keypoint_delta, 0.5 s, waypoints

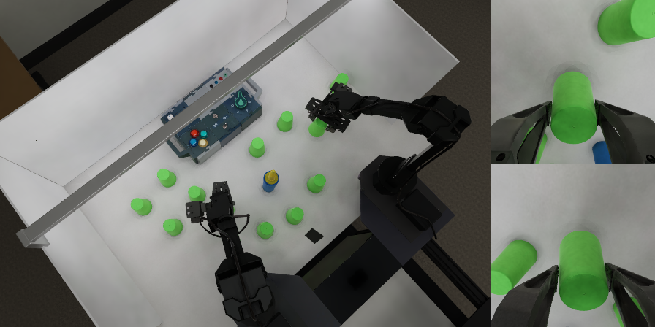R 264 1167 449, -3 100 3, 83 4 -56, 50. L -72 1184 150, -1 100 4, -14 -4 99, 50. Camera 1275, 0 97 25, 100 0 0

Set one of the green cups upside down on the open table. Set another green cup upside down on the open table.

R509531476543504470473498516 L500525492509503451499497534
